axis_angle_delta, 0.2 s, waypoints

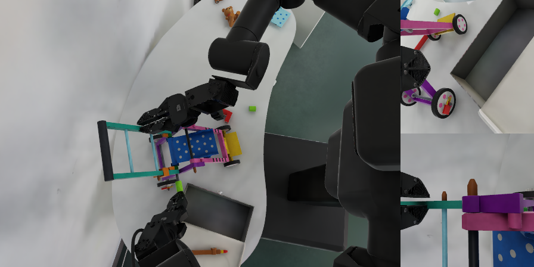R 520 9 261, 80 35 -49, -40 92 0, 12. L 385 167 161, -6 -58 -81, 86 39 -33, 0. Camera 329 160 963, 5 -23 -97, -98 -21 0

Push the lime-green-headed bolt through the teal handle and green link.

right position: 0.0 0.0 0.0; rotation: 0.90 0.42 -0.09 0.2; gripper: 0.0
left position: 0.4 -0.9 0.0; rotation: -0.83 -0.14 -0.53 0.4
